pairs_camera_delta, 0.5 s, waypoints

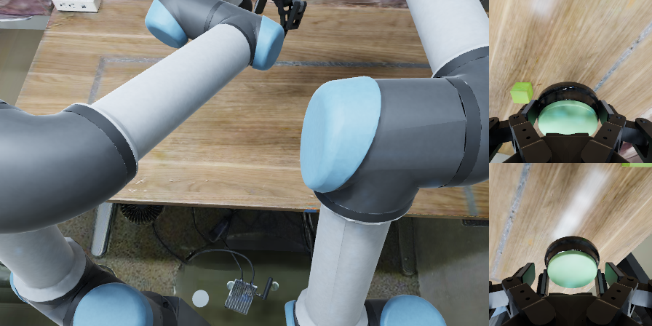R 53 -310 848, -30 57 76, 47 79 -40, 85. L 15 -274 866, 31 28 91, -47 -79 40, 73. Camera 914, 0 -45 -89

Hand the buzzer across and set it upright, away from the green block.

R: position x=+7 y=+0 z=+3 rotation rx=+0.1 ry=-0.1 rz=-0.1 grip=+1 | L: position x=+0 y=-1 z=-1 rotation rx=-0.2 ry=+0.0 rz=+0.1 grip=-39
